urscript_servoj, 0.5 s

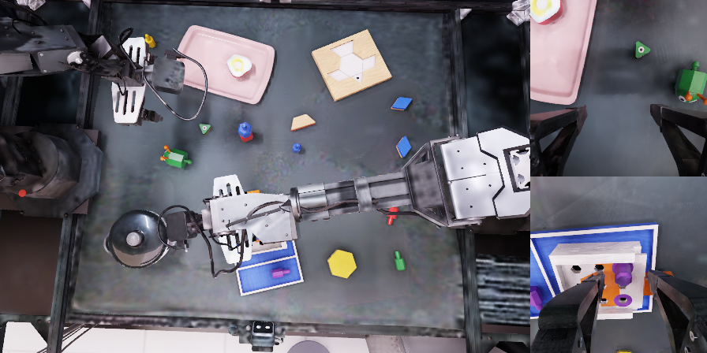R joints 10 41 -28 0 77 -2, -91 50 47, 0 0 -100, 98 21 0, 41. L joints 34 -16 47 -8 45 40, 143 228 90, 5 -25 -97, -100 3 -6, 69. Camera -104 4 708, 15 1 -99, 4 -100 0
servoj([0.1676, 0.7112, -0.4967, -0.0074, 1.3367, -0.0356]) # right
rq_move(104) # right
servoj([0.5944, -0.2835, 0.8282, -0.1342, 0.7791, 0.6978]) # left
rq_move(0) # left

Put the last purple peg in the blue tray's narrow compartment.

servoj([0.1696, 0.7085, -0.4795, -0.0078, 1.3292, -0.0335]) # right
rq_move(191) # right
